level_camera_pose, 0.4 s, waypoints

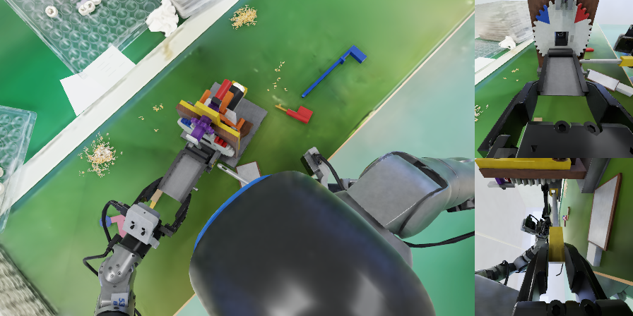R 62 699 62, -100 1 2, 1 100 -1, 18. L -119 684 69, 50 24 83, 86 1 -51, 58. Camera 765, 0 98 19, 100 0 0
R516675265400501502501600499018 L470671267550524583586501449058

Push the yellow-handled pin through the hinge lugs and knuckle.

R516675265400501502501600499000 L470674267549527583586501449017
